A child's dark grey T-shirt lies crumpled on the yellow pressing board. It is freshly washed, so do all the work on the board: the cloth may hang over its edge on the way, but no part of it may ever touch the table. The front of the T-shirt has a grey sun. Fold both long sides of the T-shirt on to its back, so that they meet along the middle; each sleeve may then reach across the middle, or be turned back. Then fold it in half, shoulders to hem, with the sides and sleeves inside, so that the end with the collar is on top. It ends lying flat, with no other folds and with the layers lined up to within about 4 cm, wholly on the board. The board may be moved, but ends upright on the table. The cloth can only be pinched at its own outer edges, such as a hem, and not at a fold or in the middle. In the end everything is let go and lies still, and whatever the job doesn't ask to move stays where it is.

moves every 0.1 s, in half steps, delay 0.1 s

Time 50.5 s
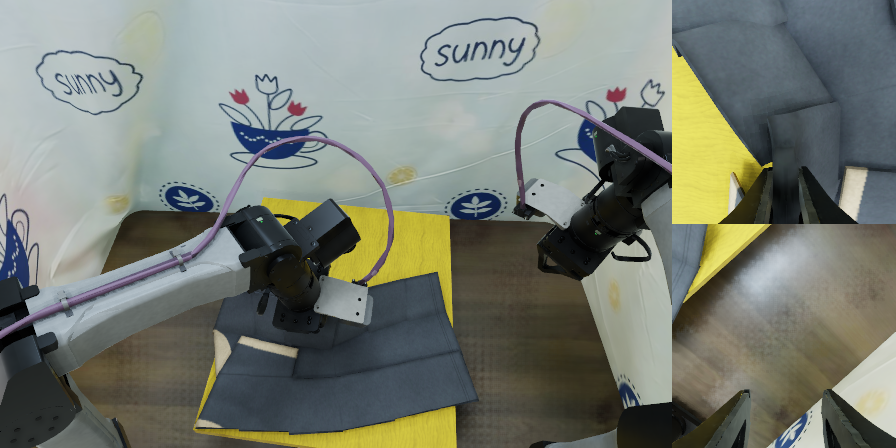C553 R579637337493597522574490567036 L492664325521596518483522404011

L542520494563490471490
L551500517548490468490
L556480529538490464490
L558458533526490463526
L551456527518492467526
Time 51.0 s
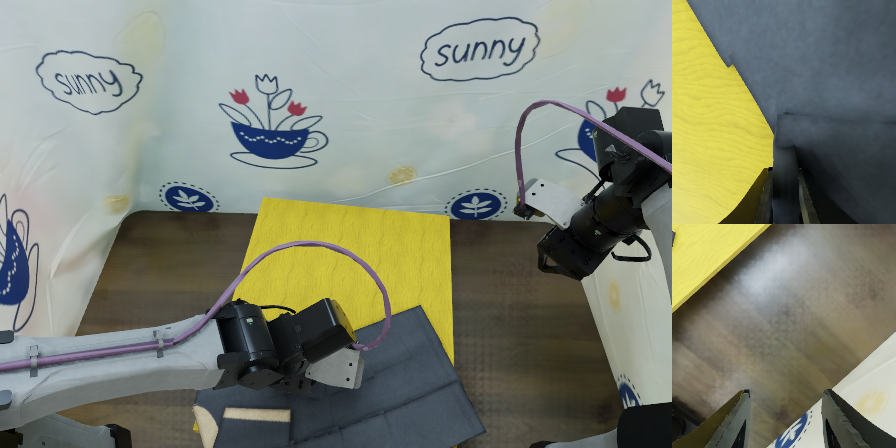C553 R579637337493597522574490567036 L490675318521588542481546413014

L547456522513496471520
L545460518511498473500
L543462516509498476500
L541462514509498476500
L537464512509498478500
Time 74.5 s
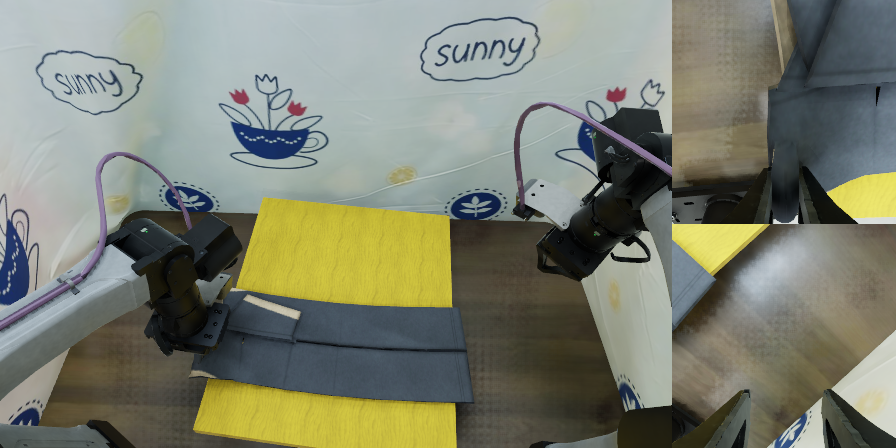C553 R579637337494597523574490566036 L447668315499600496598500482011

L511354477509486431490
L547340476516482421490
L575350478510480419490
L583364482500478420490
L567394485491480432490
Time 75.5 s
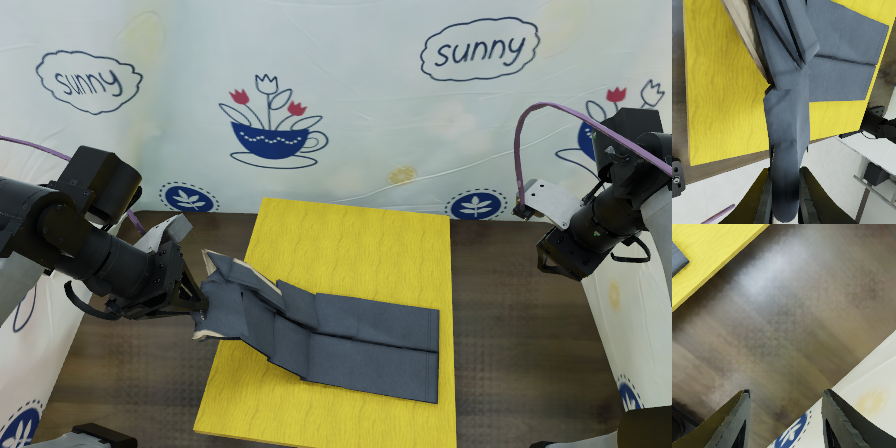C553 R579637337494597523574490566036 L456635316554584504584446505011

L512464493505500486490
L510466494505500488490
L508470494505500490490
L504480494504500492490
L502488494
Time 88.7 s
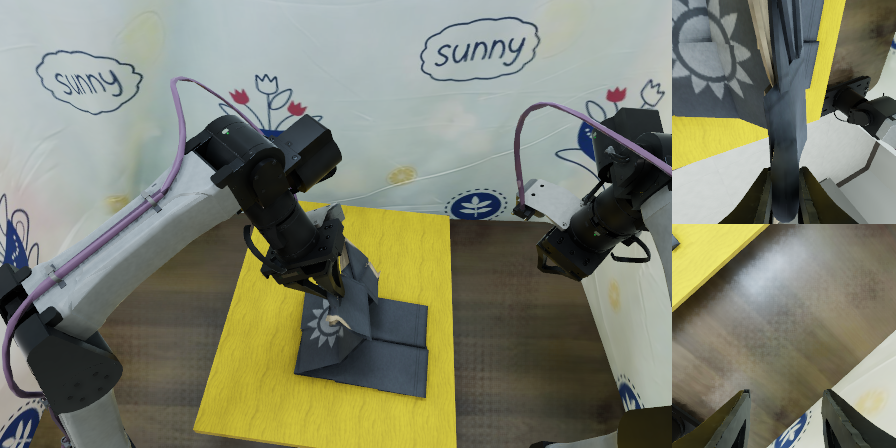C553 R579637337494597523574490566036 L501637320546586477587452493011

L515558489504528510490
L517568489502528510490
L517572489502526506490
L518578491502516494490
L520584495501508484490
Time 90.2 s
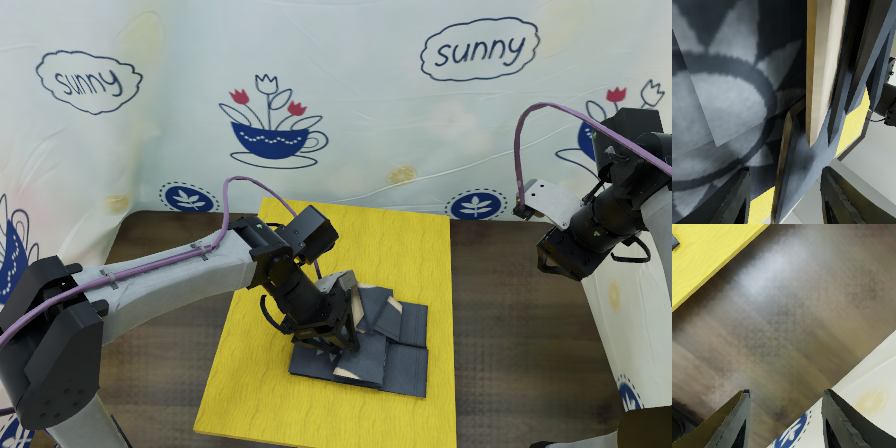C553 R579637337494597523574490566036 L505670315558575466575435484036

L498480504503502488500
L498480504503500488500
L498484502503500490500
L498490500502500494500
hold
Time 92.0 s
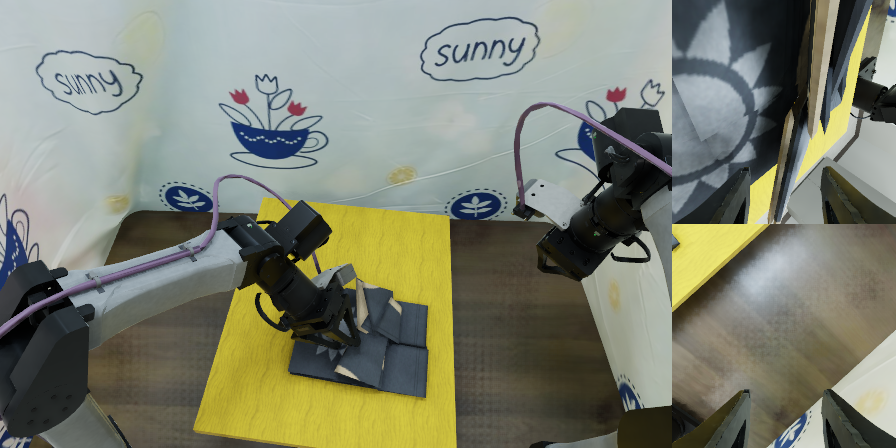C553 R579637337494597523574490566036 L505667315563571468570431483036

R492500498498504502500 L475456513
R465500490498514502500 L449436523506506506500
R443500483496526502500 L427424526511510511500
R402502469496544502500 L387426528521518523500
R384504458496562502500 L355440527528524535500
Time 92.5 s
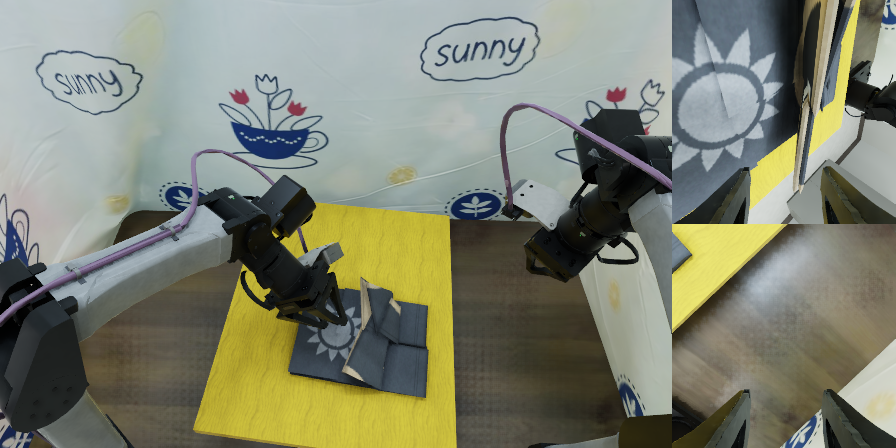C553 R572637335494597522577490563036 L499659322561573471571433481036

R369508450493578512500 L323452525538530546500
R369508450489588523500 L305456524549534552500
R369510452487596525500 L293456522563538561500
R366510455483598525500 L291454524576540570500
R360512457485598521496 L293454532572544571500
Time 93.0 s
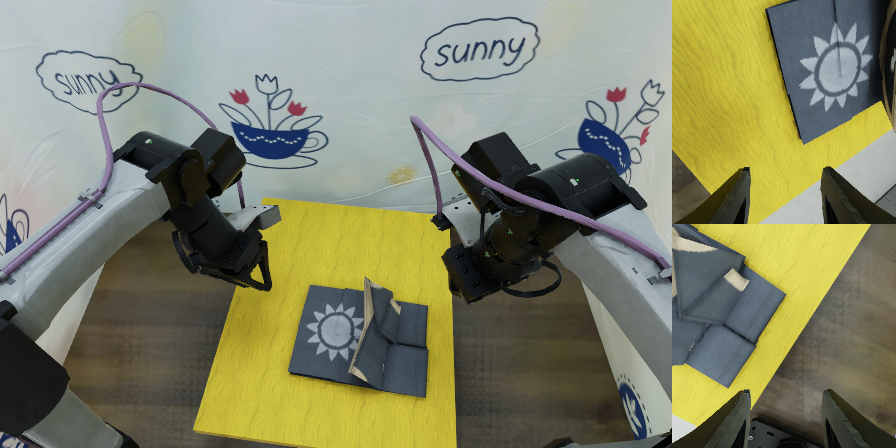C553 R543637324491598519594502534036 L467650332539592489581461456036

R358508463487600517495 L294454542565544567500
R364514467493596510500 L308464546547540552500
R372518472496594506500 L328466543534540538500
R403538483496580496500 L377472528521536525500
R425550492498568490500 L417474518515534517500
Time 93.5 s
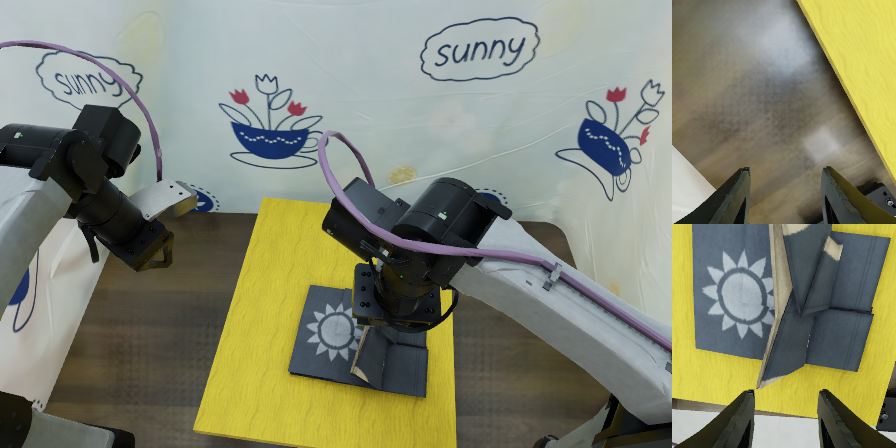C553 R514641314492599514599510488032 L431642341512598518577502436036

R462550502499548486500 L460480506509528512500
R480544507501532484500 L482486501504520508500
R493524510505518490500 L492490496502512506500
R497512512506510494500 L496492496500506504500
R499506510506506496500 L496492496
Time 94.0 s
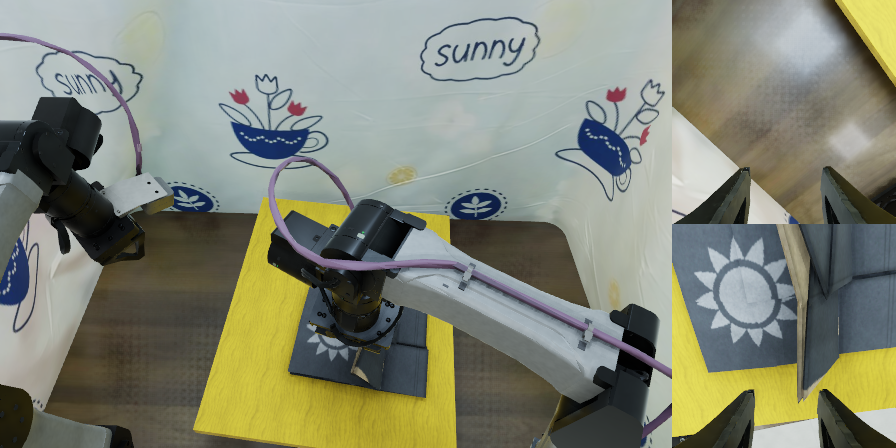C553 R507649312501599510594502465032 L424641343510597522568509427036

R498506508506504494500 L496492496
R498506508506502494500 L496494498
R498506508506502494500 L496496498
R498504506
R498502504
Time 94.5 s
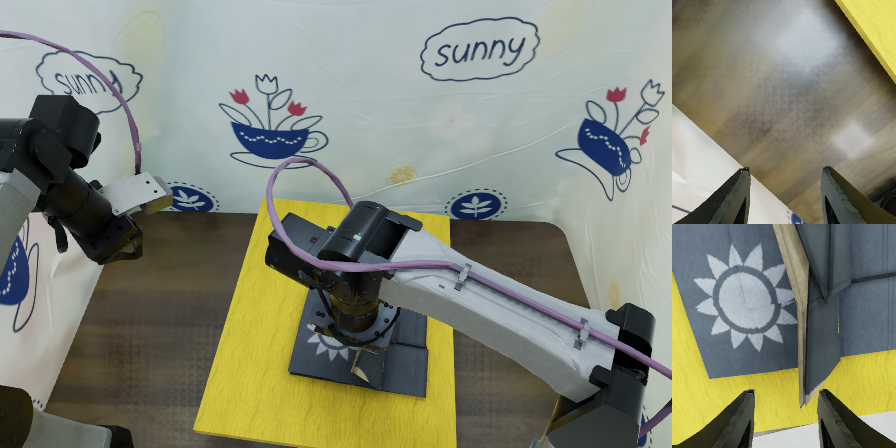C553 R507649313503599512593502464032 L424639343509597522567510427036

hold
hold
hold
hold
hold
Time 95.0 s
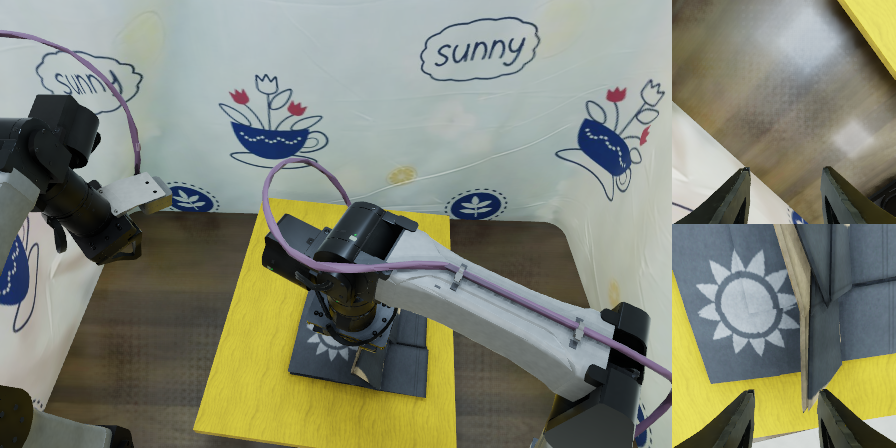C553 R507649313504599514593501463032 L423639343509597522567510427036

R504508500498498498500
R508516500496498496500
R518536497494496498500
R528554497490494499500
R528560495492492500500
R518542499494492506500
R504528498499494512500
R498524498499494512500
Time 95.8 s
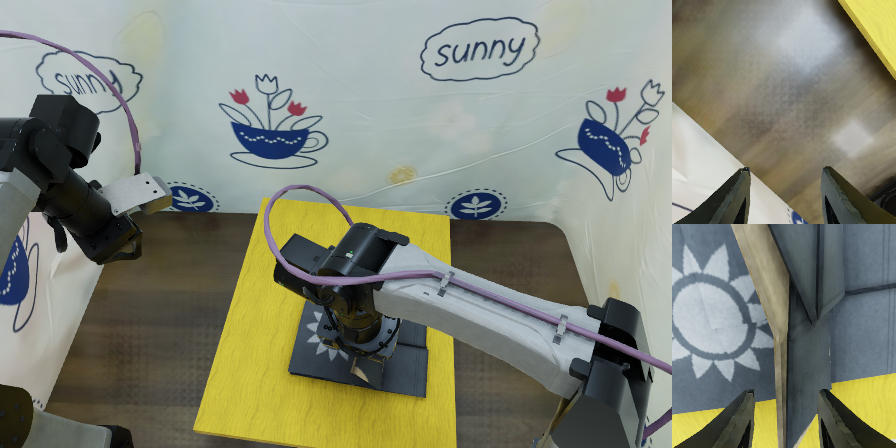C553 R510661313509599510594495465032 L423639343509597521567510427036

R498520498499496510500
R500512498498498508500
R500504498498498508491
R504498496498498506491
R506496494496498506495
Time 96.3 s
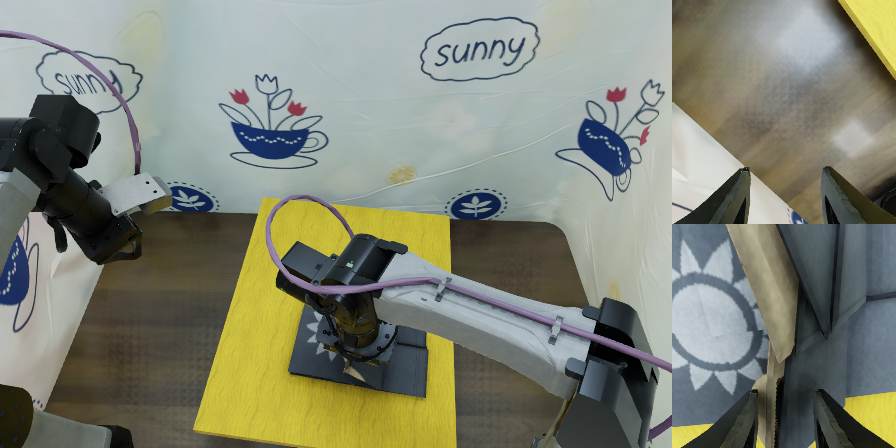C553 R509665313506599511594498466026 L423639343509597521567510427036

R508496494496498504500
R510496492496498504500
R510496492496498504500
R508496494496498504477
R504496496498498502477
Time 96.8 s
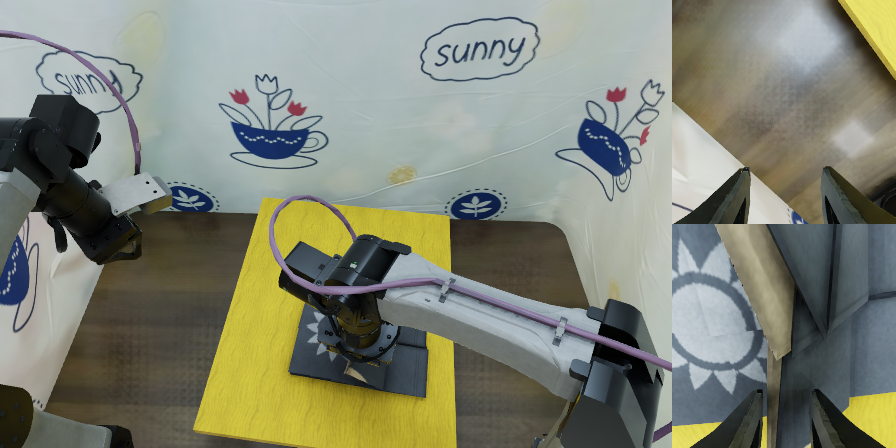C553 R510665313505599510594499466019 L423639343509597521567510427036

R502498498498500502486
R502502498498500500486
R502502498500500500486
hold
hold
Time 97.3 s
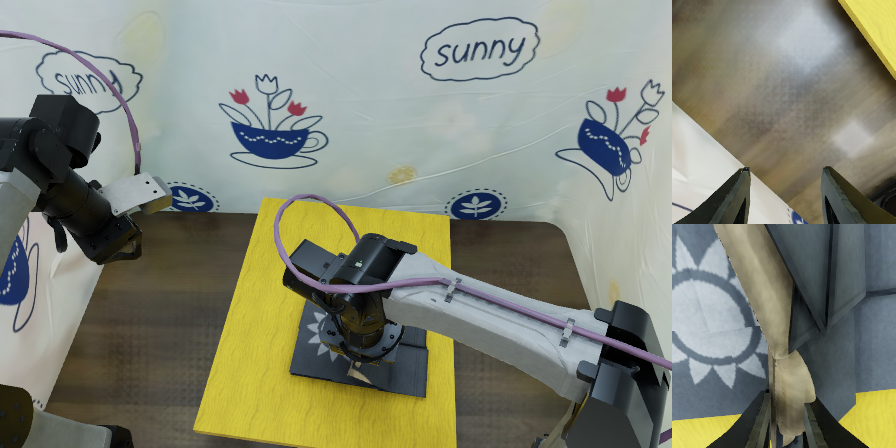C553 R510664313504600509594500467015 L423639343509597521567510427036

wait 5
R504494502500500502490
R506488502502498506490
R516478497505496516490
R526472495505492526490
R538468492506488540490
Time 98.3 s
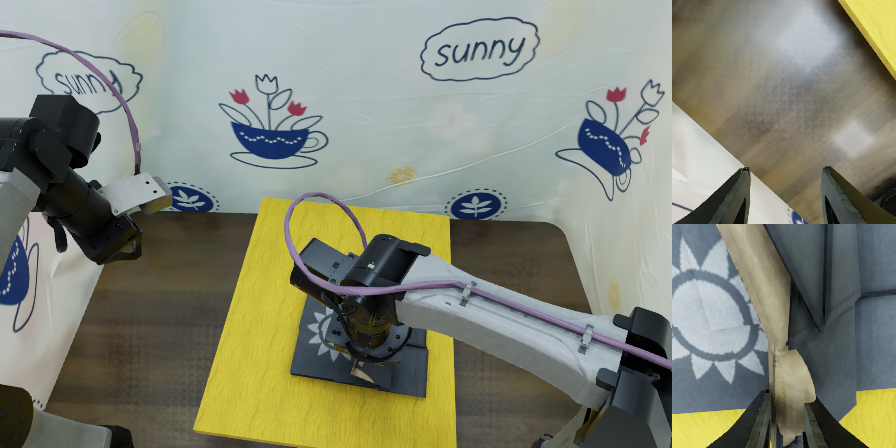C553 R512662312499599511594505468015 L423639343509597521567510427036

R542468494509484552490
R546484492511480562490
R540496492513478567490
R530514493515474569490
R516520497519472569490
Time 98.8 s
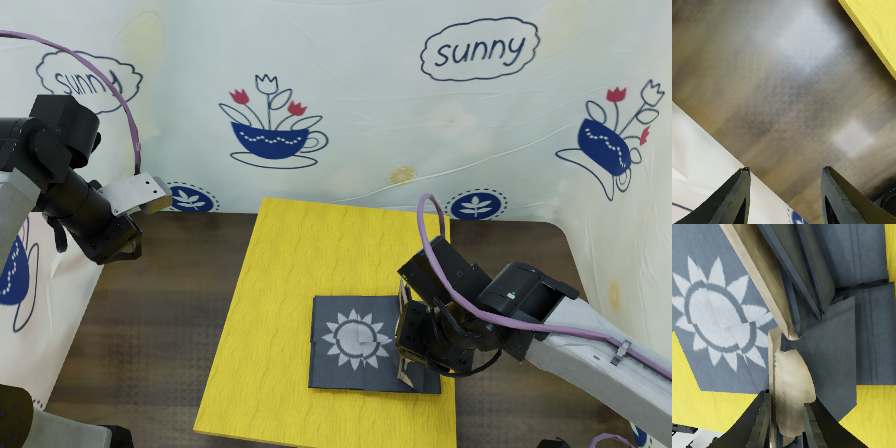C553 R528660309468593517588536471015 L423639343509597521567510427036

R500520502521470563490
R490514502521470557490
R486512503518472541490
R488512499513476527490
R490514497507482514490
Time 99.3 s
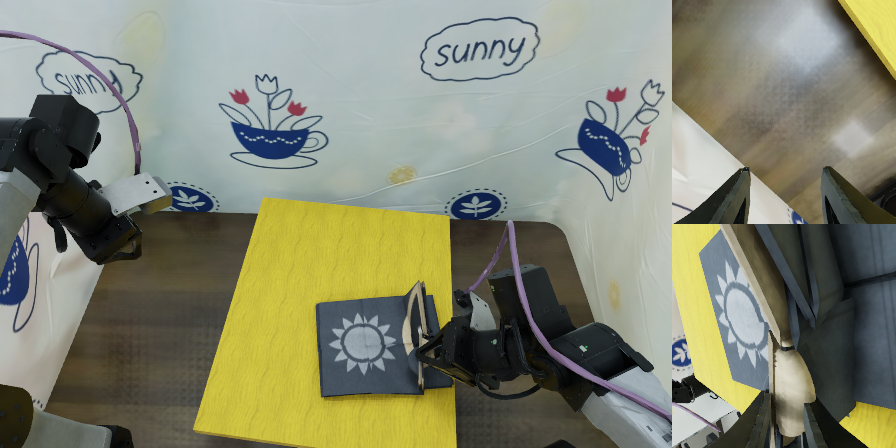C553 R533664309435572523571569484015 L423639343509597521567510427036

R494514498502488504490
R498514500500494500490
R500516502
R502516502
R502516502
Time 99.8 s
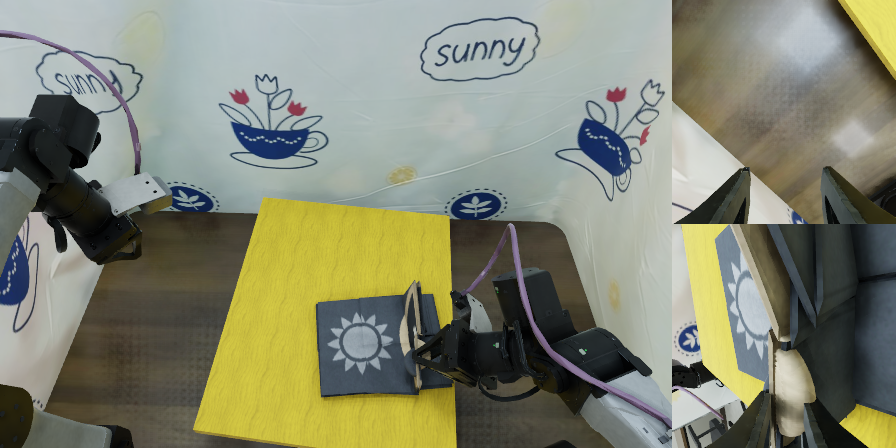C553 R531664309430568521568573490015 L423639343509597521567510427036

R502514502
R504514500
R506514498
R506514496496502494490
R506514496496502494490
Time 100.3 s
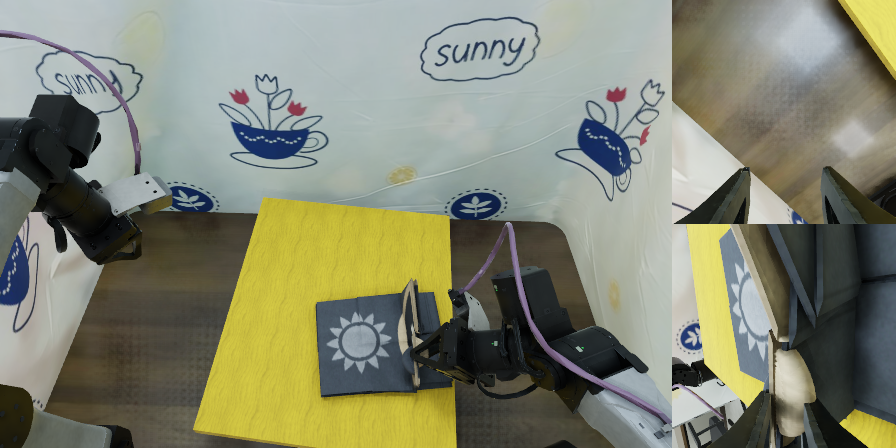C553 R531664310429567521567574492015 L423639343509597521567510427036

R506514496496502494490
R508512496496502494490
R508512496496502494490
R506508498492500494490
R504502498490500497490
R500488504484496499490
R498474508482494501490
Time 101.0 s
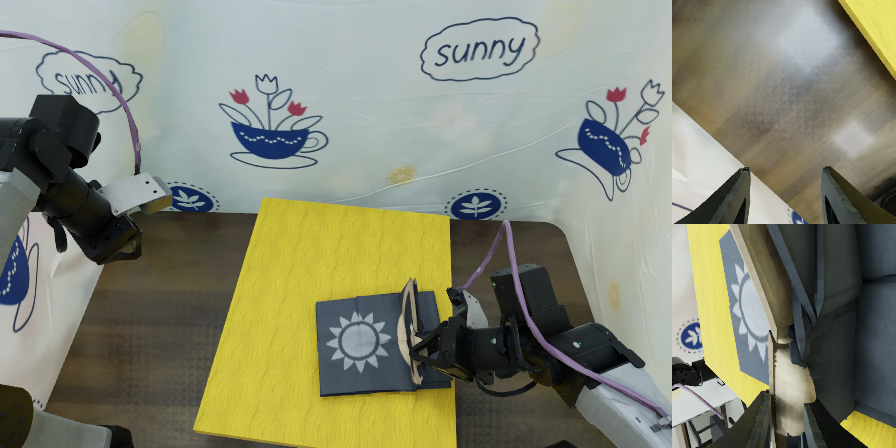C553 R531664310429568520567573491014 L423639343509597521567510427036

R490464508481492511490
R482456503481490525490
R470456498488490545490
R462460494493490558490
R458464492497492564490
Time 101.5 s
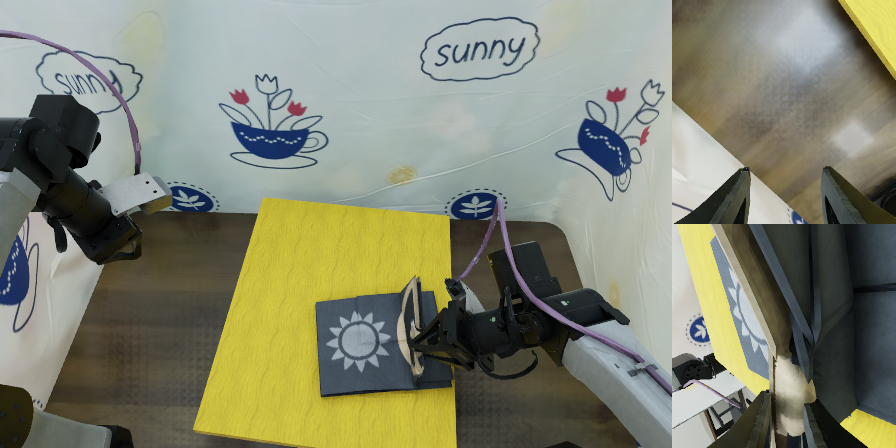C553 R531664313425565509563575482014 L423639343509597521567510427036

R456466496499492564490
R462462502503494554490
R470462507506496544490
R481460511507498530490
R487462511507500520490
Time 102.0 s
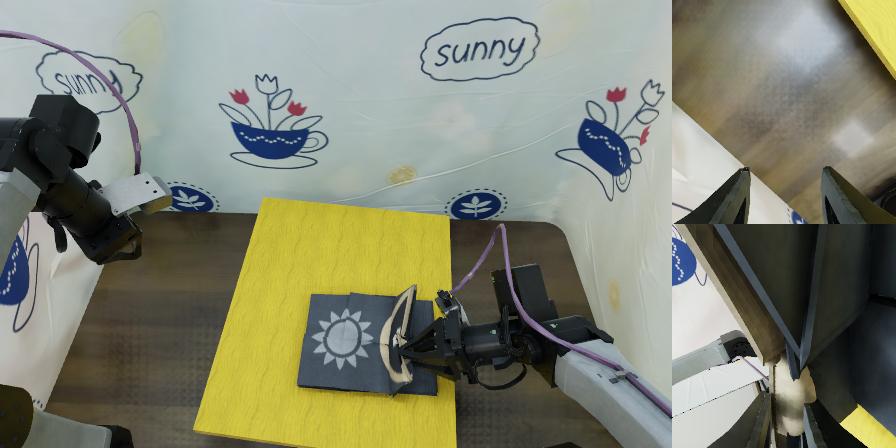C553 R525665310409542505540589479014 L423639343509597521567510427036

R491462510507498514490
R490462508507498514490
R490462506509496514490
R490464506509496512490
R492466504509496512490
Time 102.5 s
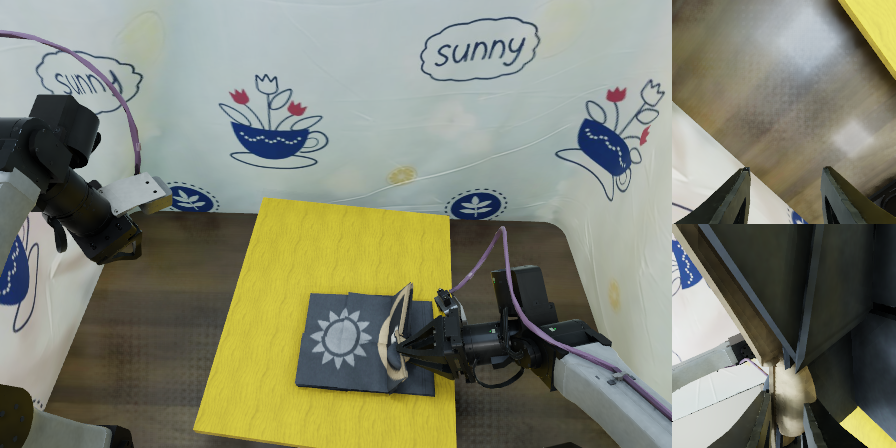C553 R525664311408539506537590478014 L423639343509597521567510427036

R494470502508496510490
R494476502508496508490
R496482504506498504490
R498490504
R500496502
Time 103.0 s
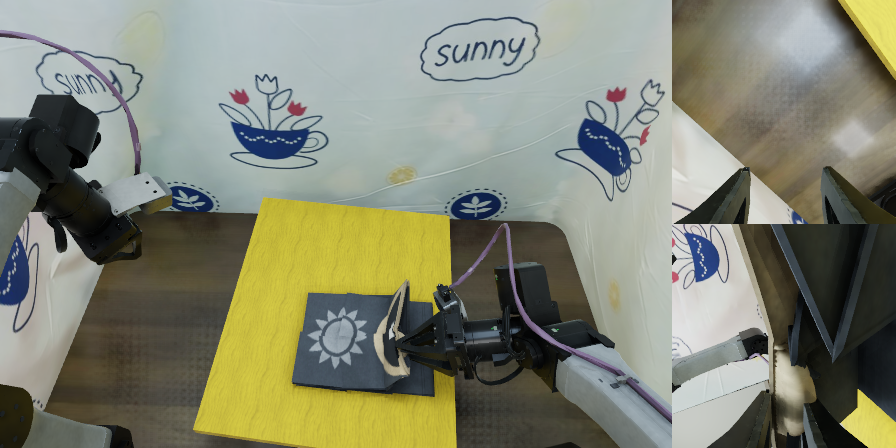C553 R524661312406535505533592481014 L423639343509597521567510427036

hold
hold
hold
hold
hold
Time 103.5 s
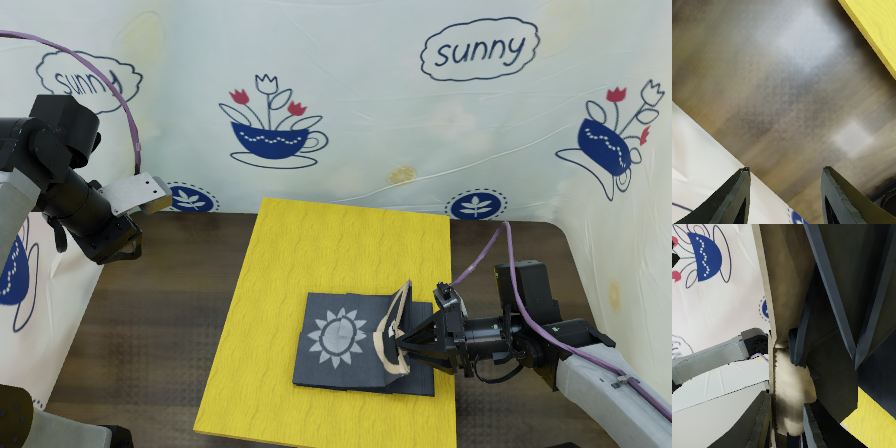C553 R524660312406534506533593482014 L423639343509597521567510427036

hold
hold
hold
hold
hold
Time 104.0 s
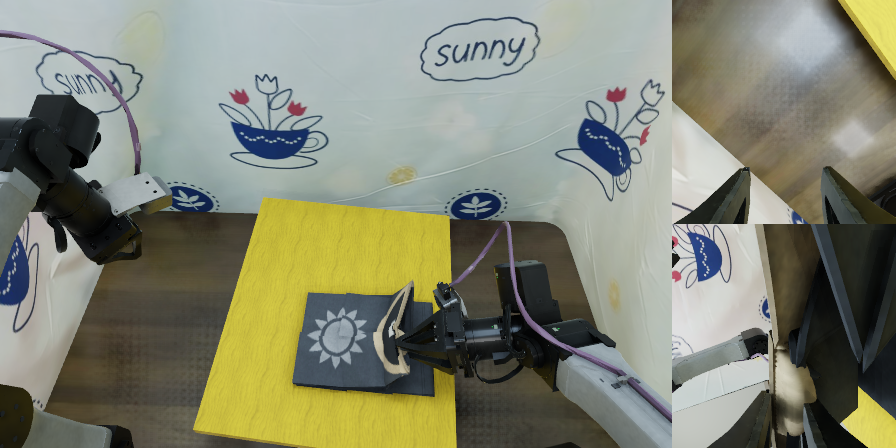C553 R524660312406534506533593482014 L423639343509597521567510427036

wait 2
R512506499499500516490
R522510501498500532490
R518510499498498530523
R506506494499494520523
R496492494507492512519
R496494494504494508500
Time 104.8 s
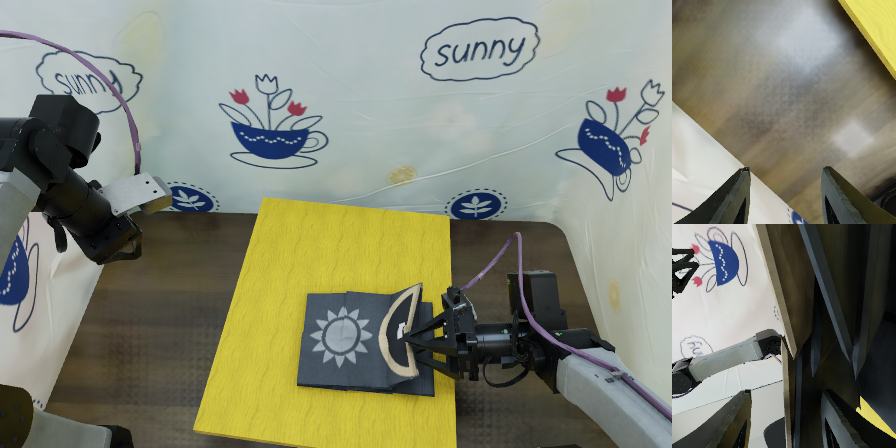C553 R527662313403524508522595479036 L423639343509597521567510427036

R498498496502496506500
R498500496
R506502496500498500500
R516504495500498496500
R536500496500496490500
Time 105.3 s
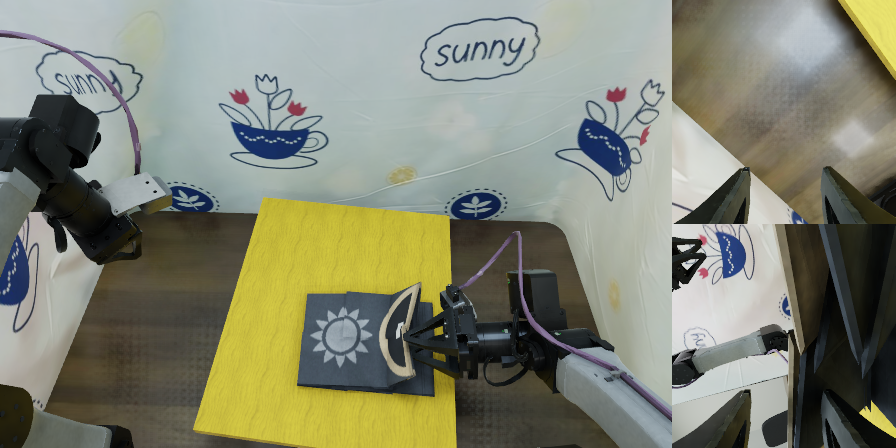C553 R527661312403522506521596482036 L423639343509597521567510427036

R550492498501496484500
R570482495506488470500
R579478480508482458500
R587466478511472437500
R591454475512464423500
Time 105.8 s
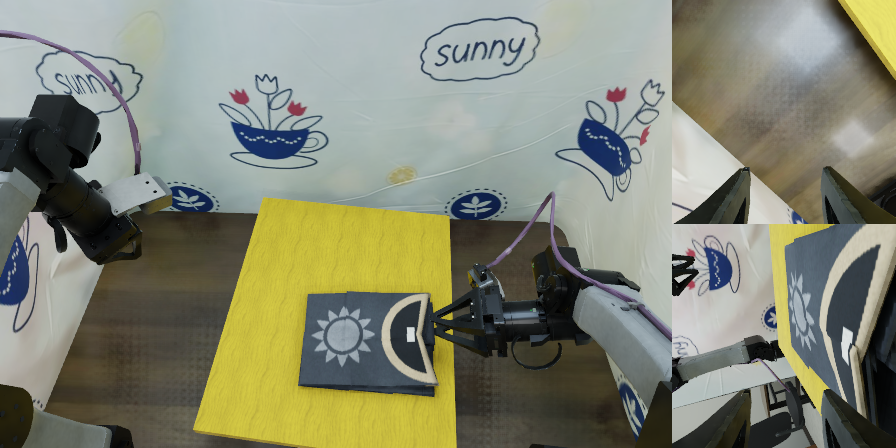C553 R540657320407535510534594491036 L423639343509597521567510427036

R577458474512464415500
R567470473510468411500
R561486473506476412500
R561484479510480411500
R580474498525474401500
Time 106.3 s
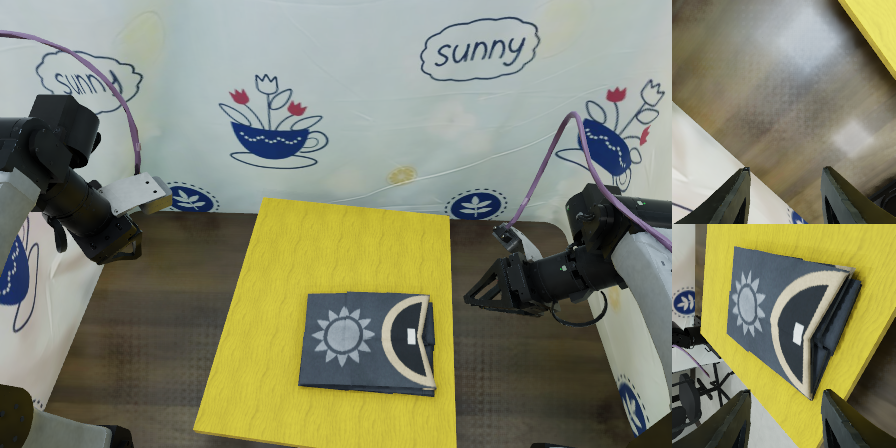C553 R552647324432573508573566518036 L423639343509597521567510427036

R599468517535468390500
R614470532535458396500
R624476540531450404500
R620486538518452425500
R608492535511452441500
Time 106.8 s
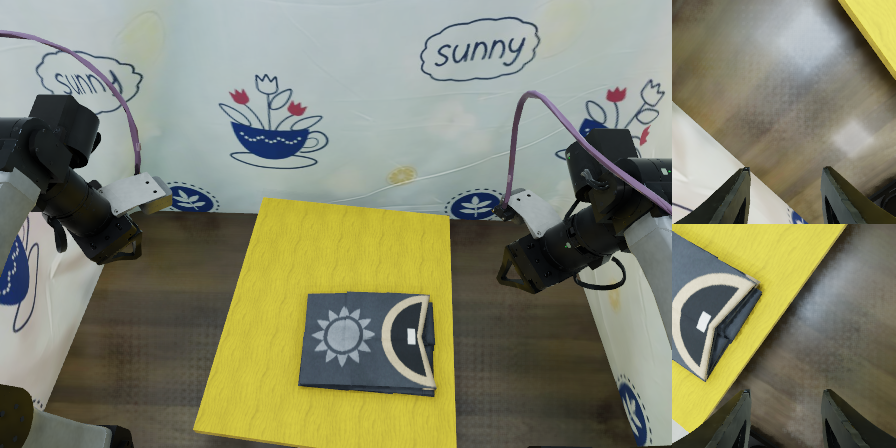C553 R566638332476595521587511549036 L423639343509597521567510427036

R585492522504464460500
R561492511503470472500
R536494500499480480500
R524496493497490486500
R518498493496496490500
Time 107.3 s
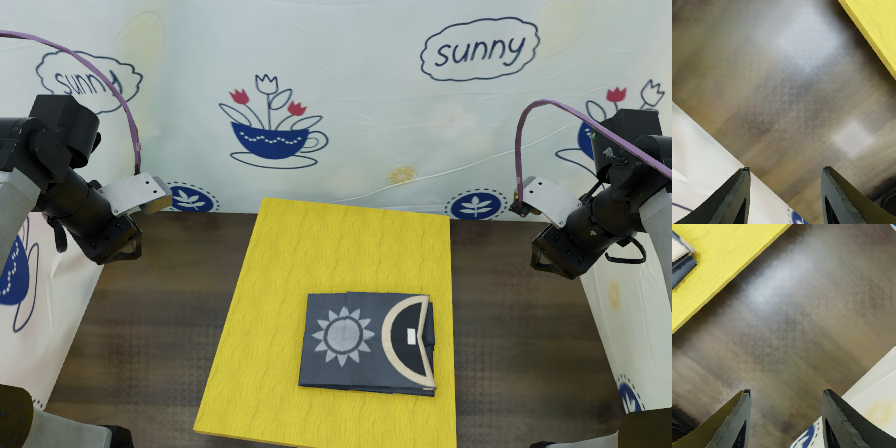C553 R577637338489596525575492565036 L423639343509597521567510427036

R516498491494500492500
R516498491494502492500
R514498491494504492500
R511500489494504494500
R507500490496504496500
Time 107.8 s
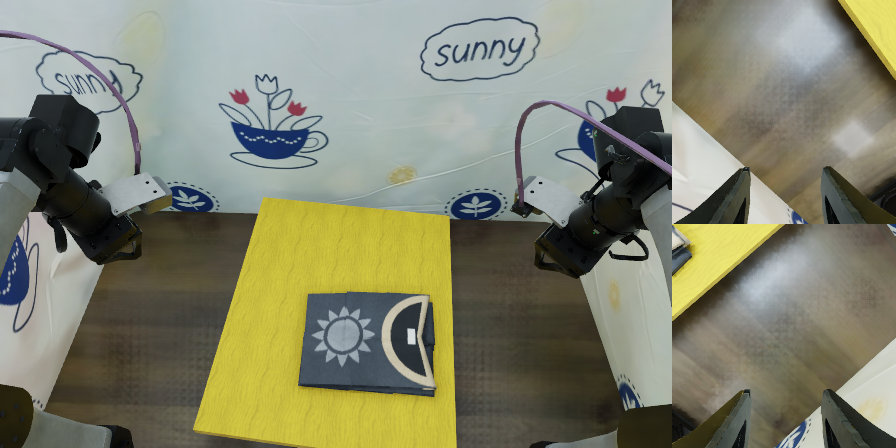C553 R578637338491597524574490567036 L423639343509597521567510427036

R504502494
hold
hold
hold
hold
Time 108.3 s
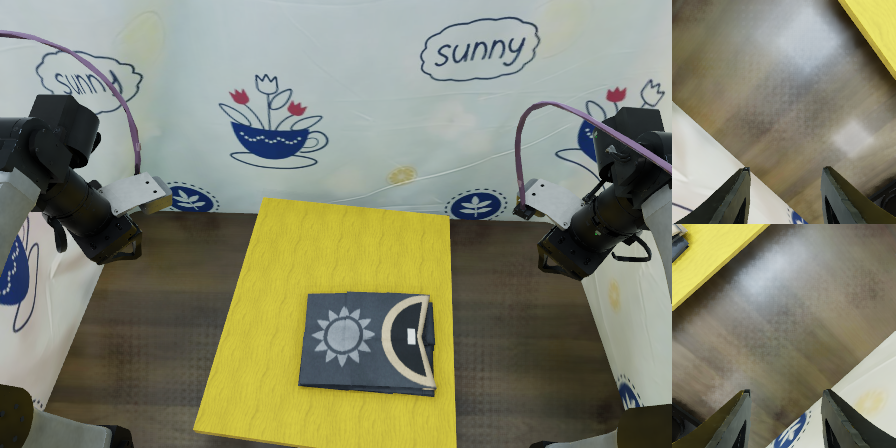C553 R579637337493597522574490567036 L423639343509597521567510427036

hold
hold
hold
hold
hold
hold
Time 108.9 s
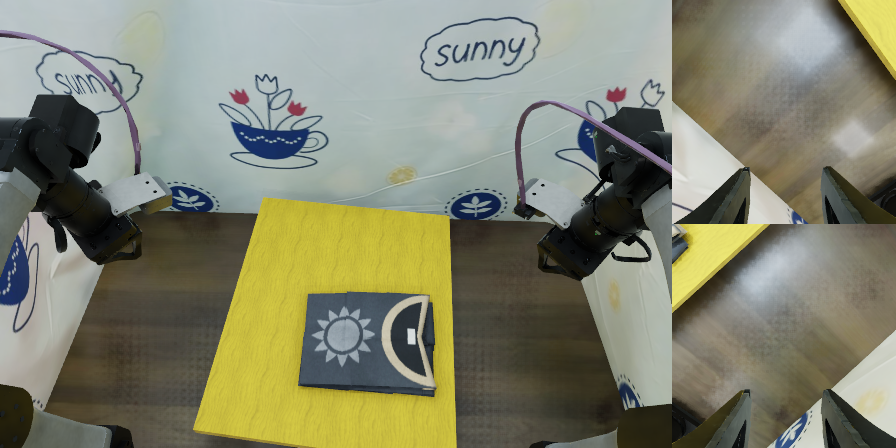C553 R579637337493597522574490566036 L423639343509597521567510427036

hold
hold
hold
hold
hold
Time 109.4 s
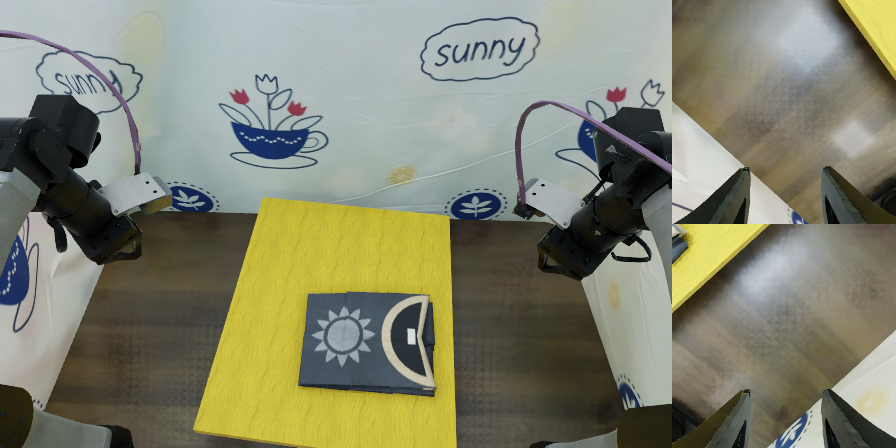C553 R579637337493597522574490566036 L423639343509597521567510427036

done
